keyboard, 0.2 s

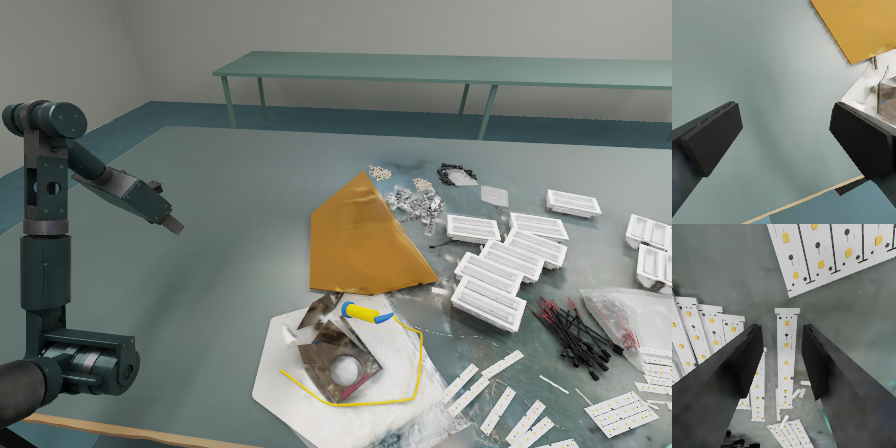R 769 659 279, 0 100 -1, -7 -1 -100, 31. L -367 410 541, 21 90 38, 87 0 -48, 72. Base. Camera 682, 0 61 79, 100 0 0

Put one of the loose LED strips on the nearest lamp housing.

R> d1 f1 x2 L> x1
